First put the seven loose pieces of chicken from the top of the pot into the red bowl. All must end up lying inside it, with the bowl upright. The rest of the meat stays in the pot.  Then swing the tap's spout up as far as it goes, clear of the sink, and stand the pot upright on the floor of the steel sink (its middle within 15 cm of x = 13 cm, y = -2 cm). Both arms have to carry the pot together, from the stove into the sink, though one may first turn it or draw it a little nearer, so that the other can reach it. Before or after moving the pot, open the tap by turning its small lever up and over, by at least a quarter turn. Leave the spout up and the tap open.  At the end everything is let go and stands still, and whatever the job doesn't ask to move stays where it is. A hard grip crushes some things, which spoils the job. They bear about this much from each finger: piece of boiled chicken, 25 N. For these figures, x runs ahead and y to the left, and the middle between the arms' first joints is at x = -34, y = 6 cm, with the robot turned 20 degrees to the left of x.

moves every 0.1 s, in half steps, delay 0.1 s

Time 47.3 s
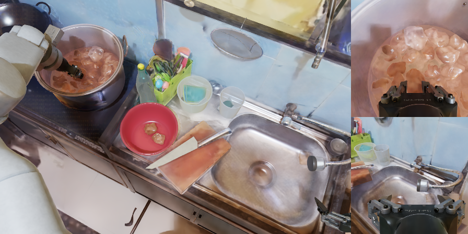C564 R605708290487559580599501515102e580667145 L407730400515594531589500455032e413606305

hold
L502472500
L504444498
L519418486504500500500
L535414468506502497500
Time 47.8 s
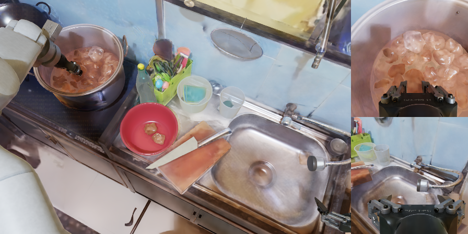C564 R605708290487559580599501515102e580667145 L408723400515594531589501455032e412600303

L557416446506504495500
L564418439506504495500
L571420434506504495500
L571424434506504495500e487418431
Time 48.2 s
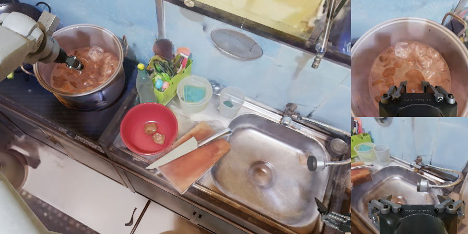C564 R605708290487559580599501515102e580667145 L417704392517591537589502454032e405583291

L568446436502506498500e501432450
L558468441500508500500
L554476444500506500500
L536484462e514466480
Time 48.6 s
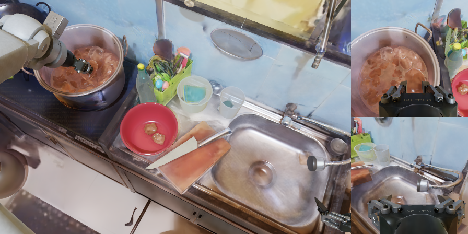C564 R605708290487559580599501515102e580667145 L429693381519590539587503451032e404570281

L540496462498506500500e525466491
L543506453496508504500
L556506444496510504500
L540504460498508502500
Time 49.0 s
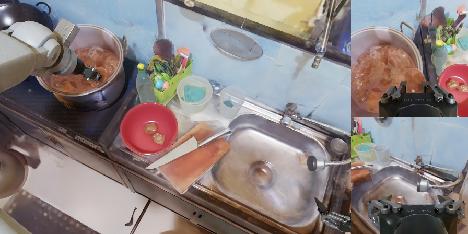C564 R605708290487559580599501515102e580667145 L437692373519591537585503447032e407565278

L540512463498508502500
L544520459496508504500e529482507
L557524448494510505500e536480512
L536520462496506504500
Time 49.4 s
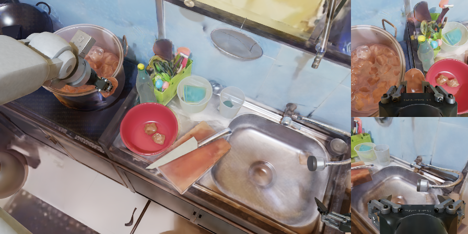C564 R605708290487559580599501515102e580667145 L446695365519592534582504443032e410562278

L534528462494506503500
L540534462494508505500
L549542454494510505500
L535528466496508502500
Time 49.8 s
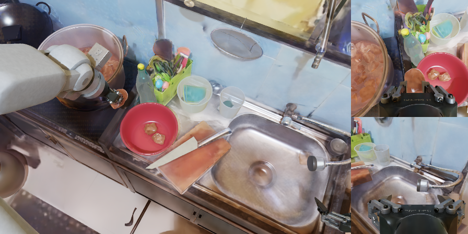C564 R605708290487559580599501515102e580667145 L453700358518593531579505439032e414561281

L529536469496506504500
L531548473497506506500e534510535
L540560460493508507500
L523540473494506505500
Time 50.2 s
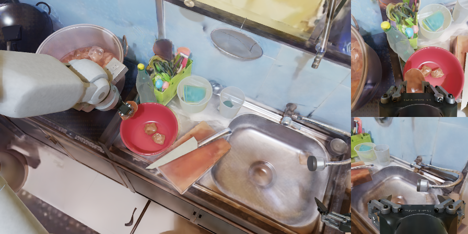C564 R605708290487559580599501515102e580667145 L459709352516595528576506435032e419563286

L520544480496504504500
L518558484497504506500
L522570478493506507500
L513546489496504504500e511532531
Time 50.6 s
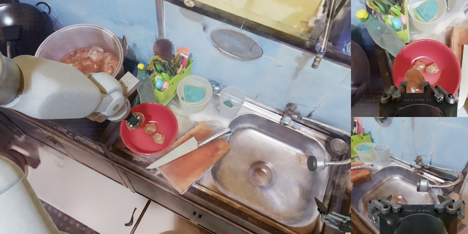C564 R605708290487559580599501515102e580667145 L464719347513596524573507432032e424567294

L510546495498502504500e507538529
L509560493497502506500
L511572489495502507500
L510550497
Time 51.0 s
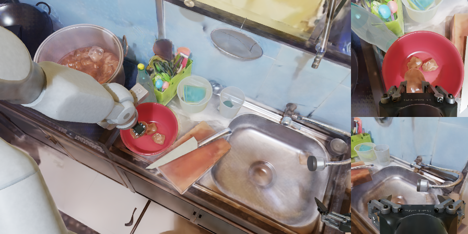C564 R605708290487559580599501515102e580667145 L466731345510597521572508431032e428575301

L504540500498502504500
L504536500
L506536497498502504500e506534517
L504530498e501528514
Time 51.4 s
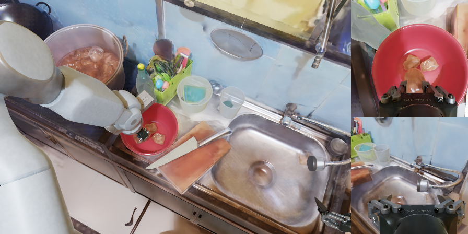C564 R605708290487559580599501515102e580667145 L467739344507598519571509430032e431581306

L504524500498500502500
L502518502
L502514502
L502514500
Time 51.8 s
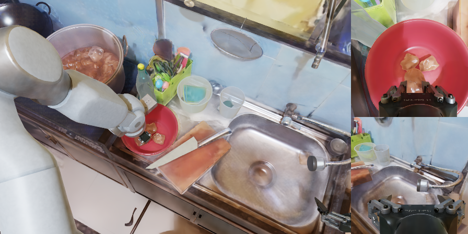C564 R605708290487559580599501515102e580667145 L467744344506598518570509430032e432586308

L502514500500500502500
L502514500
L504510502498502502500
L502506500
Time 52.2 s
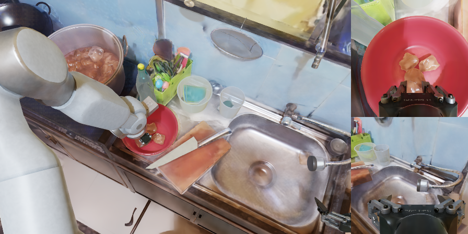C564 R605708290487559580599501515102e580667145 L467746343505598518570509429032e434588309

L502500504
hold
hold
L500500500500500500526
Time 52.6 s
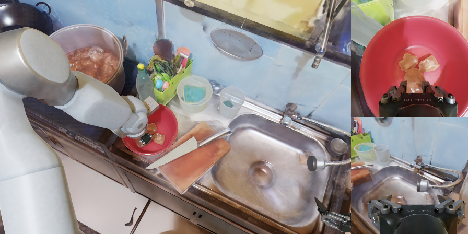C564 R605708290487559580599501515102e580667145 L467747344505598518570509429032e434588310

L500500500500500500526
L500498500500500500520
L500498500500500500506
L500464500
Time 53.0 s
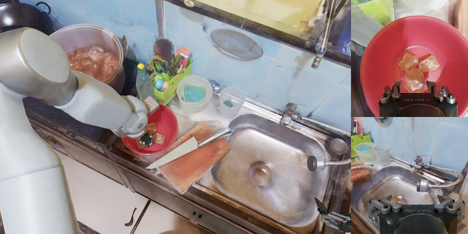C564 R605708290487559580599501515102e580667145 L467747343505598517570509429057e434587309

L500432500
L495400513505498493500
L488390515507498489500
L478386522508498485500e419436424
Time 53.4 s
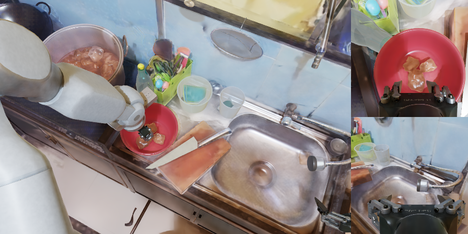C564 R605708290487559580599501515102e580667145 L467732345507598519570509429057e429578302

L481388526510498483500e417446418
L472394535510496483500
L470396543510498483500
L454410561508496483500
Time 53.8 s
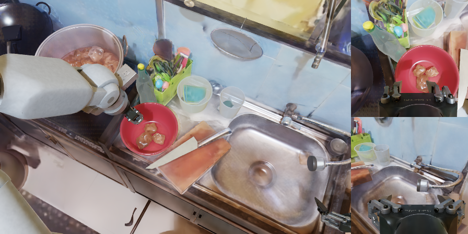C564 R605708290487559580599501515102e580667145 L463710351519595526572505430057e415567288

L444424578506494483500
L442450579507492487500
L447468572505492491500
L452478563503494494500e503506510
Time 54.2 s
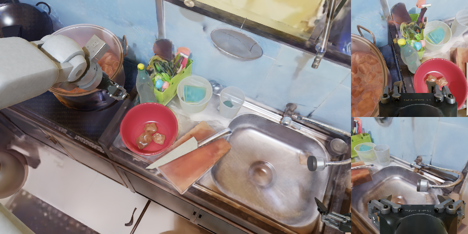C564 R605708290487559580599501515102e580667145 L454697364528591530574499433057e407566280

L465486546e511500511
L463492546502496498500
L461496552499496494500
L449494568501494494500
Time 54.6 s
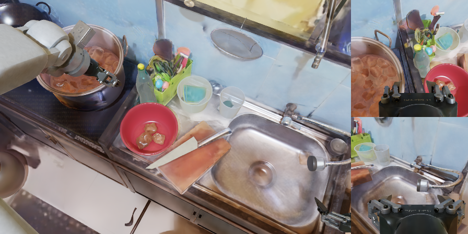C564 R605708290487559580599501515102e580667145 L446694375531590531576496435057e408568283

L465492550504496496500
L465502548
L463512552500498496500
L452516563500494498500
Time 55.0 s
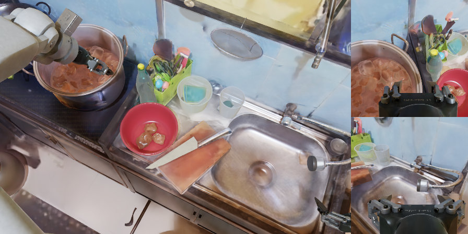C564 R605708290487559580599501515102e580667145 L440695383533589531576494436057e408573287

L465506550
L474518543500498500500
L474538543496498502500
L469550546496496504500
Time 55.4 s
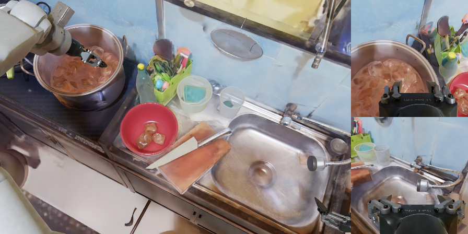C564 R605708290487559580599501515102e580667145 L433700393532590531578493438057e411581295

L478532537
L485528526498498502500
L490532519498498504500
L494534515
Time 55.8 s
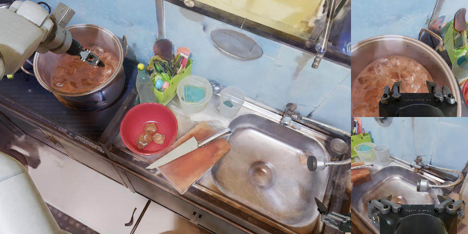C564 R605708290487559580599501515102e580667145 L430707398530591530579494439057e415588301

L493526511498500502500
L495520509
L497516510498500502500
L497514506
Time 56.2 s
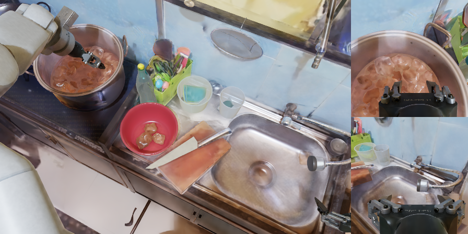C564 R605708290487559580599501515102e580667145 L429712400529592528579494439057e417593304

L499512506
L499512506500498502500
L499512506
L500510504
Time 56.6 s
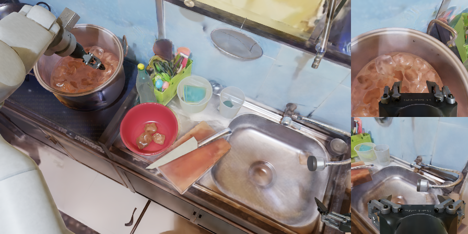C564 R605708290487559580599501515102e580667145 L429715401527592528580495440057e418595305

L498506502e511502507
Le511500505
hold
L496500500
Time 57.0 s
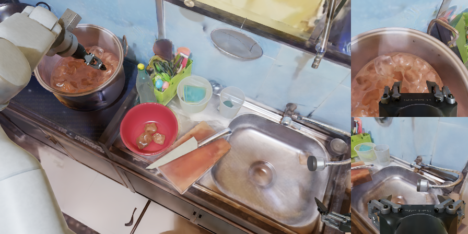C564 R605708290487559580599501515102e580667145 L429716401527592528580495440057e420596307

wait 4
L505522506498500504500
L509542511499500508500
L511536507499500506500
L509528507500500504500
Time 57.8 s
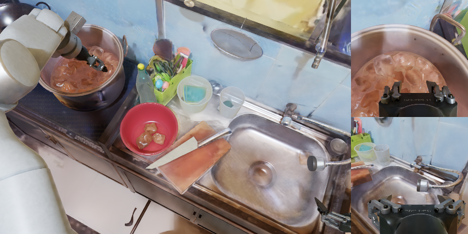C564 R605708290487559580599501515102e580667145 L429721402524593527580497440057e422599308

L505524512500500504500
L511528507498500504500
L509522507
L507514505
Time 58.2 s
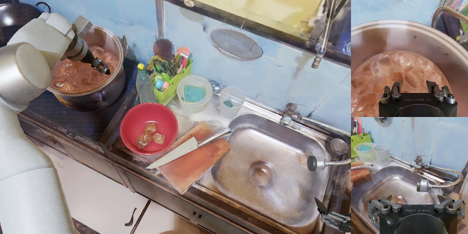C564 R605708290487559580599501515102e580667145 L430726404521594527580499440057e425602310

L504514504500500502495
L505512506500500502495
L509512505500500500490
L504512504500500500490
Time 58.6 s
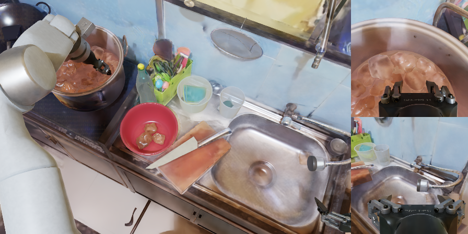C564 R605708290487559580599501515102e580667145 L431728405520594527580500440053e426605311

L504512504500500500490
L506508503500500498490
L506502501500500498490
L502500502502500500490
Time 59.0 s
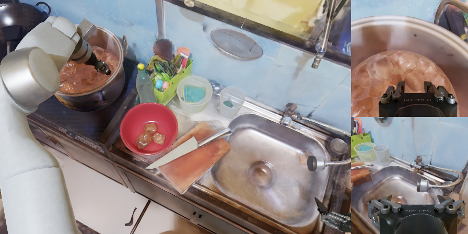C564 R605708290487559580599501515102e580667145 L431730405520594527580500440040e427607312

L502500502500500500490
L504500500500500500490
L502500502500500500490
L504500500500500500495
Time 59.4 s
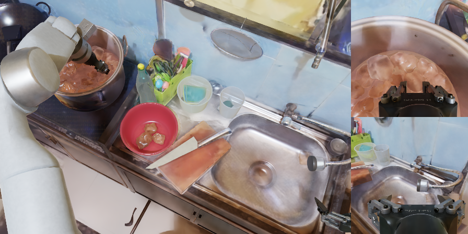C564 R605708290487559580599501515102e580667145 L431730405520594528580501440033e427607312

L502500500500500500495
L502500500500500500495
L502500500500500500505
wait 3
L500472500
L502444498
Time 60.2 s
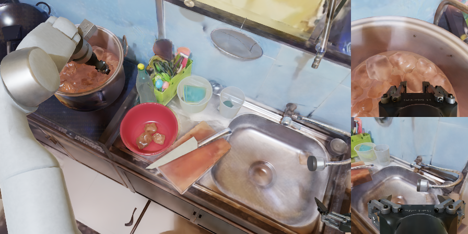C564 R605708290487559580599501515102e580667145 L432730405520594527580500440033e426605311

L507416493504502496500
L512410479505502491500
L520406466505502489500
L530404461507502489500
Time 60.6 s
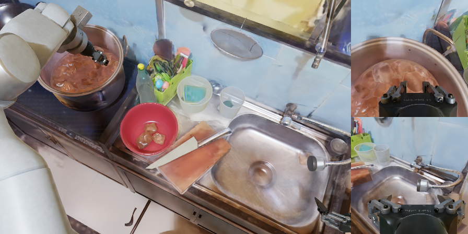C564 R605708290487559580599501515102e580667145 L434713403524592530579499439033e423592306

L536404456507504487500
L537406450505504487500
L541434447503506492500
L545460447502508496500
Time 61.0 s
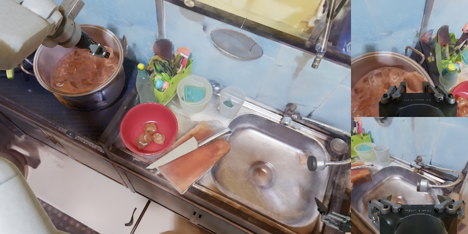C564 R605708290487559580599501515102e580667145 L441693396532588534578496437033e416576295

L546476441500508498500
L524486463
L528502463498506502500
L535516452496506504500
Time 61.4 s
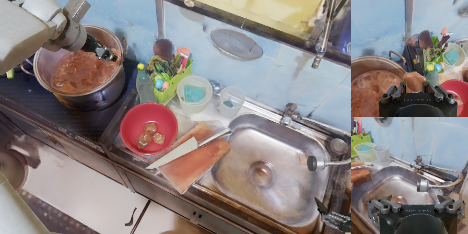C564 R605708290487559580599501515102e580667145 L449687388534588533575496434033e414569289

L550518440496510504500
L534512460498506502500
L532518462498506504500
L538524458497508506500
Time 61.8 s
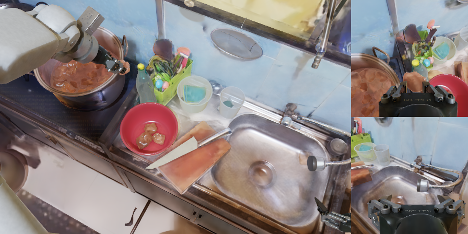C564 R605708290487559580599501515102e580667145 L456690379533589531572497431033e415566287

L551532446495512507500
L530522465496508504500
L528528465496506504500
L532538462497506506500
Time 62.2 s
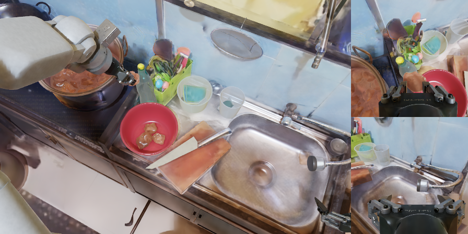C564 R605708290487559580599501515102e580667145 L463695371531591527568499427033e418565288

L545546449494510505500
L528530465496506502500
L523536469496504504500
L527548469497506506500
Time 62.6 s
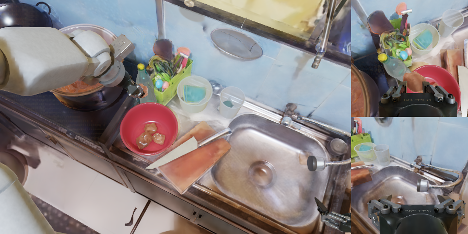C564 R605708290487559580599501515102e580667145 L469702364529593524565499424033e421565290

L536562458495508507500
L521540474496506502500
L518542478496504502500
L516556482498504504500
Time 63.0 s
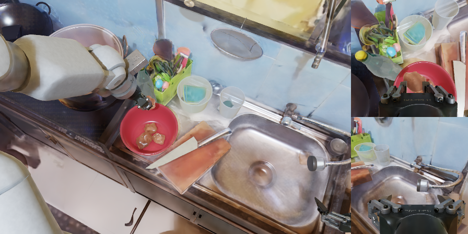C564 R605708290487559580599501515102e580667145 L474711359527594520562500421033e426568295

L521570472496506504500
L514546480e504530522
L509546487498502502500e500534522
L509560491498502504500
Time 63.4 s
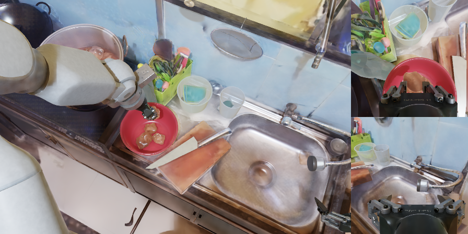C564 R605708290487559580599501515102e580667145 L478721355525595518560500420033e429574301

L508572485496502504500
L507546493
L504536498498502502500
L504536500
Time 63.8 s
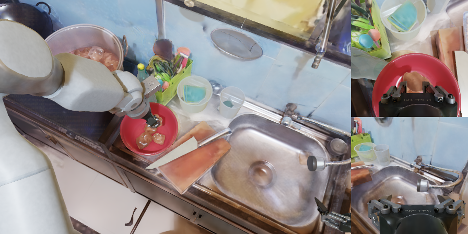C564 R605708290487559580599501515102e580667145 L479732352523596516559500419033e431581305

L504538498e500534514
L500530500e495528511
L500524500
L500518502500500502500
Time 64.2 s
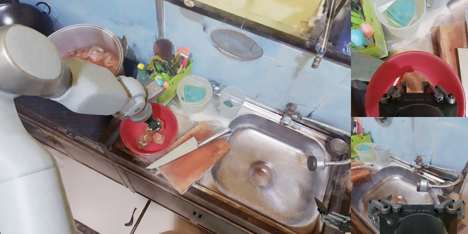C564 R605708290487559580599501515102e580667145 L480738352522596516558500419033e432586308

L500516500
L502514500
L500516500
L502516500498502500500
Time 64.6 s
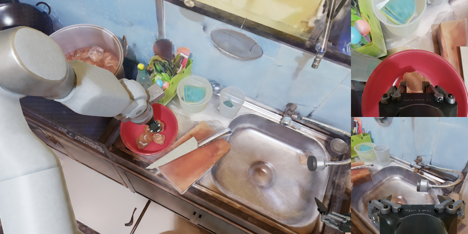C564 R605708290487559580599501515102e580667145 L480741352521596516558500418033e433588309

L502512500
L498506502
hold
hold
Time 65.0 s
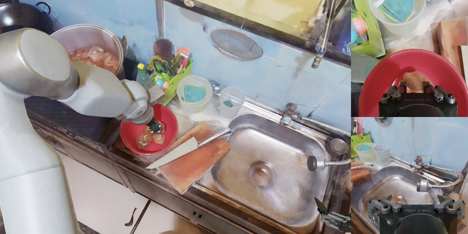C564 R605708290487559580599501515102e580667145 L480743352521597515557500418033e434589310

hold
L498500500500500500526
L498500500500500500526
L500498500500500500520
L500498500500500500506
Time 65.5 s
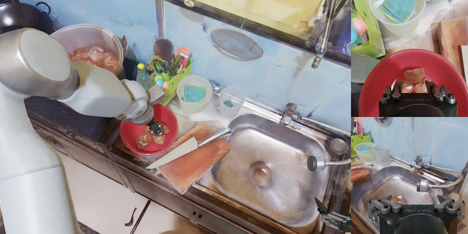C564 R605708290487559580599501515102e580667145 L480743352521597515557500418054e434589310

L498464500
L498430502
L492400515504496496500
L484390516503492492500
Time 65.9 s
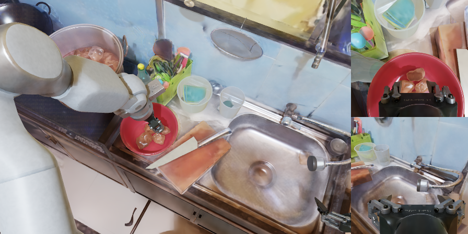C564 R605708290487559580599501515102e580667145 L480734352522596515557500418057e431583306

L474386521503488488500e429446437
L475386525502488486500e427454435
L464396538504484485500
L455402551507480487500
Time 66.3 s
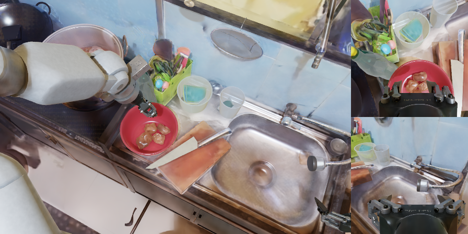C564 R605708290487559580599501515102e580667145 L475711357529594519563496423057e420572295

L449432554505478491507
L451454553506478495507
L451466549506480495505
L466476536504486498500e505486491
